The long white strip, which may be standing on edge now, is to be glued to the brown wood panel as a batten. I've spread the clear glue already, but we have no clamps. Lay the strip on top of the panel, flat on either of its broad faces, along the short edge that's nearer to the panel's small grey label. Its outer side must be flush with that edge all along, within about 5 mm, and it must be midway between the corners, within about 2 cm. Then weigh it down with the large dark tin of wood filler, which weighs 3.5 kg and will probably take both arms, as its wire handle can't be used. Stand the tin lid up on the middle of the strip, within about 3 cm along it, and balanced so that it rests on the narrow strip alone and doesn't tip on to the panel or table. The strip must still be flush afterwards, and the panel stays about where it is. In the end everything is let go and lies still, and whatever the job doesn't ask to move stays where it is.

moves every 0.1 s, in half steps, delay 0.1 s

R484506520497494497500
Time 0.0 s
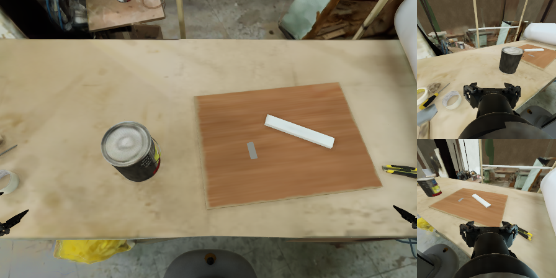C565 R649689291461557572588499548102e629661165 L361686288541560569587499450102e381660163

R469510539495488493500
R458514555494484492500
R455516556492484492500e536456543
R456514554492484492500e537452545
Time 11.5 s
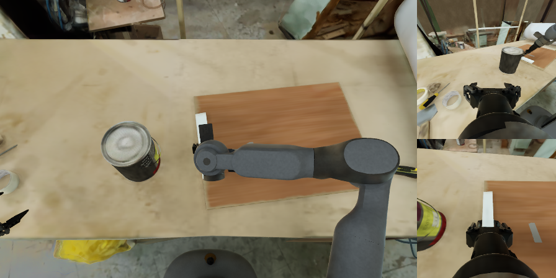C565 R498721346496587549599497513043e588629294 L361686288541560569587499450102e381660163

hold
hold
hold
R500500500500500500540
R500500500500500500540
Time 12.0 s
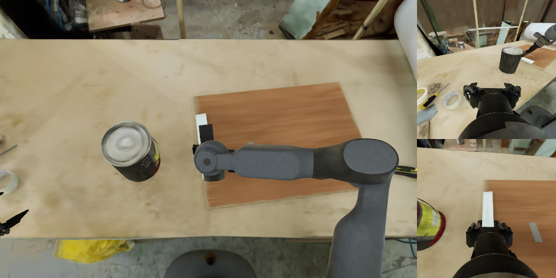C565 R498721346496587549599497513044e588629294 L361686288541560569587499450102e381660163

R500500500500500500540
R500500500500500500537
R500500500500500500523
R500500500500500500513
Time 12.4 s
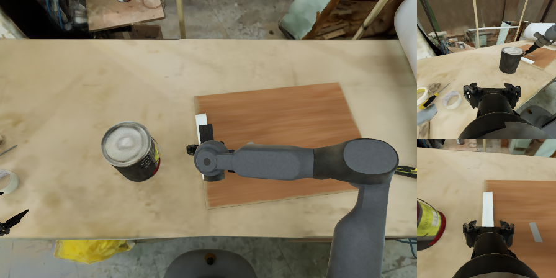C565 R498721346496587549599497513094e588629294 L361686288541560569587499450102e381660163

hold
hold
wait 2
R500472500 L510502509500506500500
R500444500 L520504516499510503500
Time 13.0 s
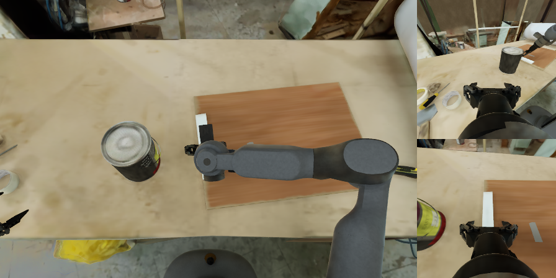C565 R498721346496587549599497513102e589629294 L361686288541560569586499450102e380659163

R489424500503486503500 L530506524497516503500e475458517
R479424496504474505500 L536508528497520503500e471448523
R487452495504482505500 L523508518496512502500
R480472493505478507500e527508491 L521508519498512501500
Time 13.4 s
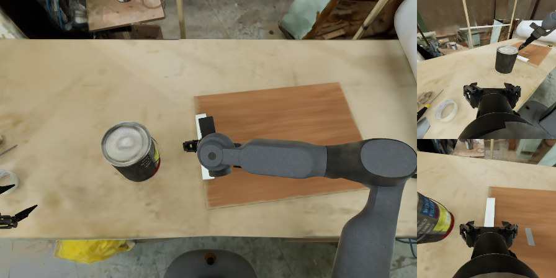C565 R496708346489586549597499523102e593623292 L367687293547562563580500440102e376653167

R473484488505468507500e534516488 L531510526499516503500
R470486487504464509500 L540510533497522503500e472460540
R470490487506462508500 L539508531497522503500e472456542
R473494488505464507500 L535510531497520503500
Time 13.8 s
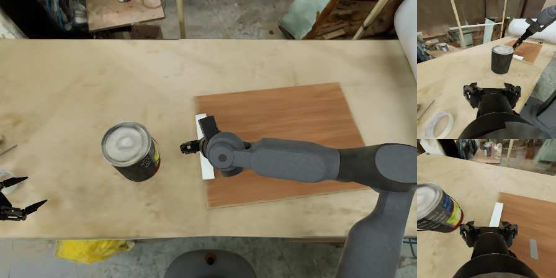C565 R490704345473583549589503545102e598624289 L374689298553563556572500431102e372649174

R472496486505464507500e520486487 L535508531497520503500
R471494488506464508500e516476487 L539510529497520503500
R476492491505464507500 L537510530497520503500
R477494492505464507500 L537512530497520503500e481472556
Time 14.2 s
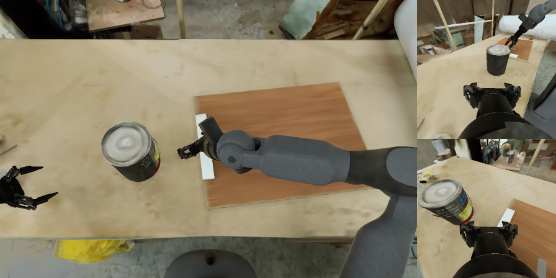C565 R483702342455579542573505568102e603623286 L382690305559566547561501421102e367644184

R476494495505464507500 L537512530497522503500e482472560
R477496492505466507500e494464496 L536510533497520503500
R475496493506466508500e486452497 L536508533497520503500
R477492497509464505500 L537510530497520503500
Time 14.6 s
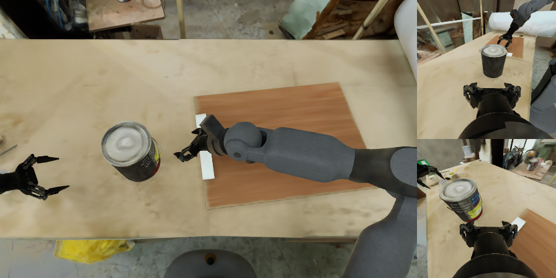C565 R476700340440574531552506585102e604621285 L390691311564568537549501413102e364640196

R477494497507464506500 L534512529495520504500
R472492497506464508500 L534510529495520504500
R472494497506466508500e471486513 L535510531497522503500
R472496495505466507500e465488515 L535512531497522503500
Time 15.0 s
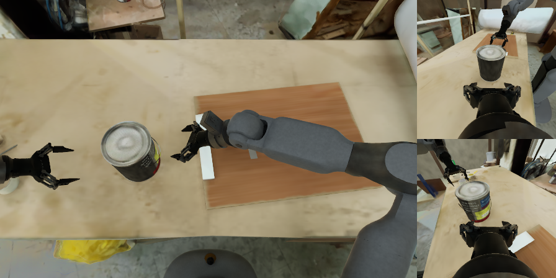C565 R470698337430569517527504596102e601617286 L398693317567570525535501406102e362638209

R474496496507466506500 L532512530497518503500
R483496505504480505500 L519508518499510503500
R487500501503484503500 L513508514499510503500
R485498496503482503500 L514508513497510503500
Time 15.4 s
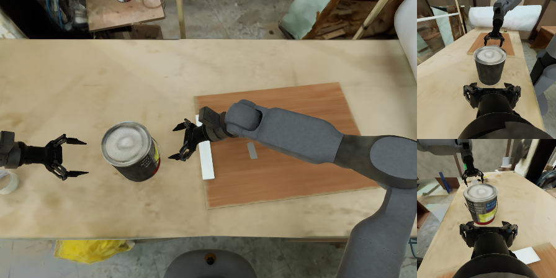C565 R466697336425566504506501600102e595617289 L404694323568571517524500403102e363637220

R484498498502484504500 L520506516497510503500
R487500499502486504500 L513506510498508501500
R492500501503490501500 L505506507
R493502499501492502500 L505504507498504501500
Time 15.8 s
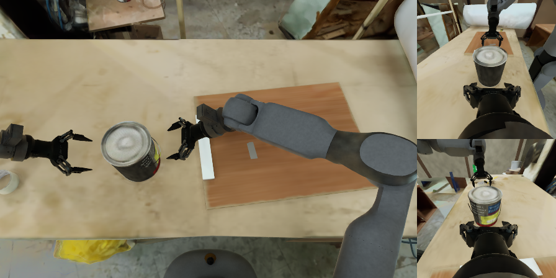C565 R463696335423564497495499600102e592618291 L407695325568573512517500402102e363636227

R492500497501492502500 L507504506498506501500
R493502499501492502500 L509504507498506501500
R490498498502492504500 L507506506498504501500
R491500499501492502500 L507504506498504501500
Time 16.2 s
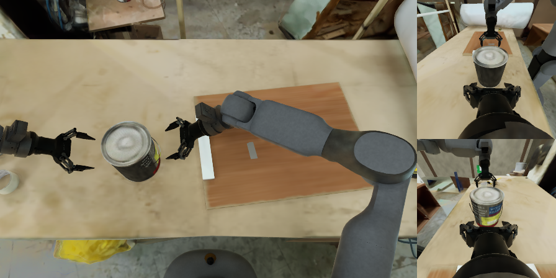C565 R462696335422563493489498599102e589618292 L408695327568573509514499401102e364636230

R495500498 L505504502e503488512
R496500500 Le502488504
hold
hold
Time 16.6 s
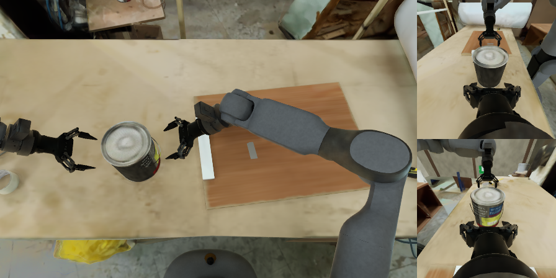C565 R461696335423563491486498599102e588619292 L409696327568573507512498401102e365634232

hold
hold
R484500498 L515498504
R465500495 L534498507
R454500494 L550500505
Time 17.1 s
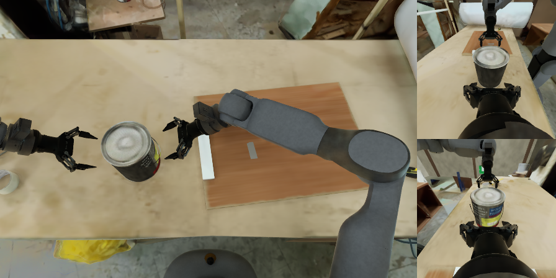C565 R459696335423563491486498599102e587619293 L411696328568573508513498401102e365634232

R456500493 L551500502
R464500496 L541500500
R471500497e486520508 L533500501
R473500498e490524507 L529500501
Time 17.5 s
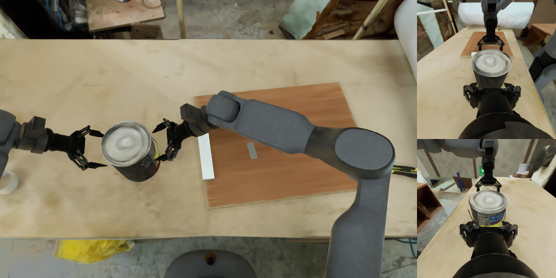C565 R451696333423563491486498599102e581620295 L419696329568573508513498401102e365634233

R480498498 L520500500
R487500499 L514498498
R490498498501500502500 L513496499
R488494492 L517494499502504499500
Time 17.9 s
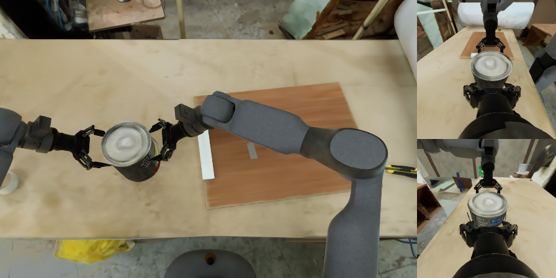C565 R448696333422562491486498599102e580623296 L422696329567573508513498401102e365634233

R484490487499496503500 L523492499
R480488483 L528490499503504497500
R474484481500496504500e497516503 L530486500502504495500
R471482478501496506500e497518503 L532484499502506495500e503486507
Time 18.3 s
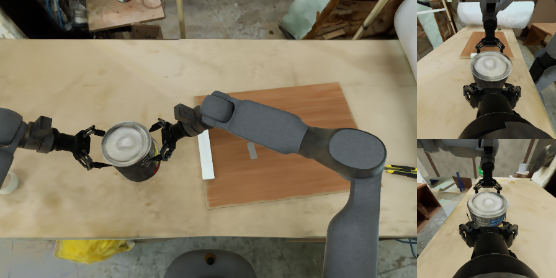C565 R448696333423563491486497599103e579623296 L422696329567574508513499401102e365634233

R471482478499496507500 L532484499502506495500e504486509
R473482479499496507500 L530486500500506496500
R473482479499496507500 L530486500502506495500
R475482478499496507500 L532486499502504495500
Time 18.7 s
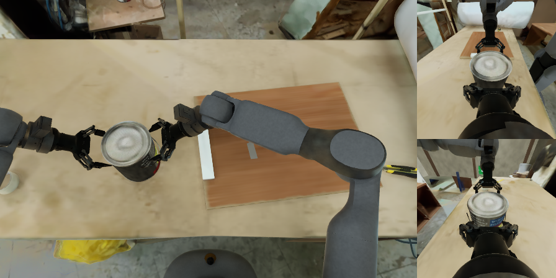C565 R447696333423563491486497599103e580625296 L422696329567574508513499401102e365633233

R477482477499496507500 L532486499502504495500
R477482477499496507500 L532486499502504495500
R477482477498494505500 L532486499502506495500
R477484477500494504500 L532486499502506495500
R477484477500496504500 L532486499502504495500
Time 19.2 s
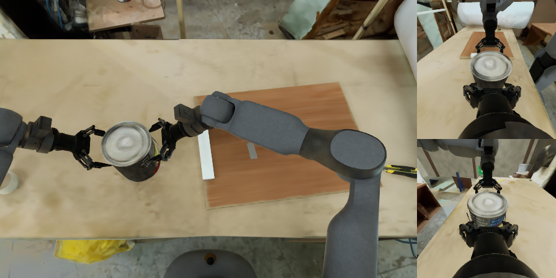C565 R447696333422563491486497599103e580625296 L422696329567574508513499401102e365633233

R477484477500496504500 L532486499502504495500
R477484477498494505500 L532486499502506495500
R477484477499494507500 L532486499500506496500
R475484478499496507500 L532486499500504496500
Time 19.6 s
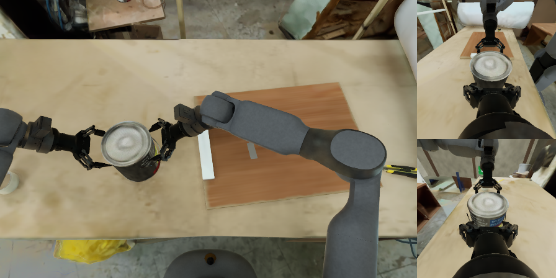C565 R447696333423563491486497599103e580625296 L422696329567573508513499401102e365633233

R477484477500496504500 L532486499502504495500
R477484477500496504500 L532486499502506495500
R477484477500494504500 L532486499502506495500
R477484477498494505500 L532486499502506495500
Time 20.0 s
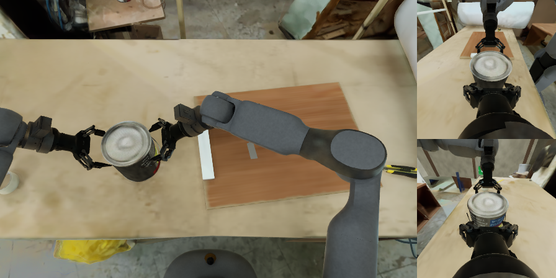C565 R447696333423563491486497599103e580625296 L422696329567574508513499401102e365633233

R477484477498494505500 L532486499502506495500
R477484477500496504500 L532486499502506495500
R477484477501496506500 L532486499502506495500
R477484477499496507500 L532486499502506495500
R477484477498494505500 L532486499502504495500
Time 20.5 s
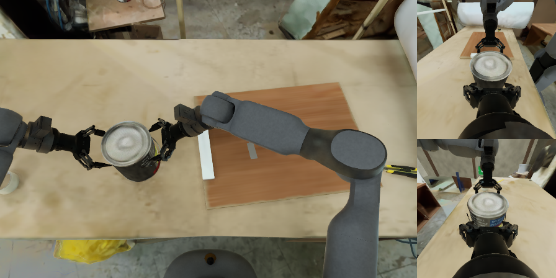C565 R447696333422563491487497599103e580625296 L422696329567573508513499401102e365633233

R477484477498494505500 L532486499502504495500
R475484478498494505500 L532486499502506495500
R476482475499494507500 L532484499502506495500
R472480471499494507500 L534482498502506495500
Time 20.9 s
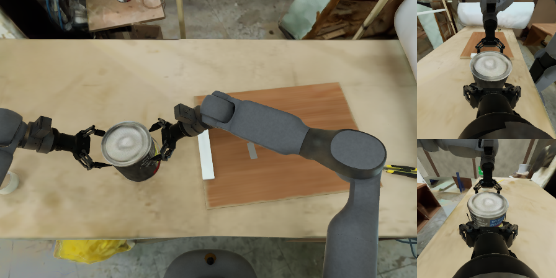C565 R448696333422562491486497599103e580625296 L422696329567573508513499401102e365633233

R466474471499494507500 L539478501502508495500
R461468469499494509500 L546474500504508494500
R456462469500492511500 L549468503505508491500
R452456468500492511500e489514505 L554464505505508491500
R448450470501492513500e489514505 L557460506507508491500
R445444469500492515500 L560454507507508491500
R450440469501492517500 L560450507507508491500
